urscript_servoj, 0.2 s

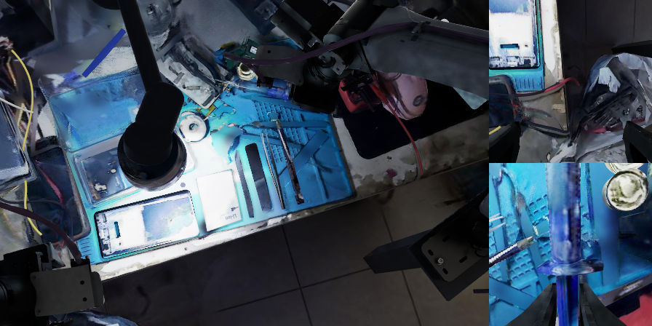R joints 14 103 67 -45 -6 -27, 339 -205 62, 13 14 -98, 67 -74 -2, 16. L joints -2 97 77 -74 13 111, 283 261 134, -9 -23 -97, -92 38 -1, 71. Camera 141 52 875, 19 -14 -97, -58 -82 0
servoj([0.2494, 1.8020, 1.1772, -0.7779, -0.1061, -0.4774]) # right
rq_move(210) # right
servoj([-0.0335, 1.6947, 1.3386, -1.2939, 0.2332, 1.9402]) # left
rq_move(53) # left

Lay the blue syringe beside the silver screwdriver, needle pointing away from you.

servoj([0.3350, 1.6911, 1.0680, -0.7518, -0.0175, -0.1219]) # right
rq_move(228) # right
rq_move(55) # left
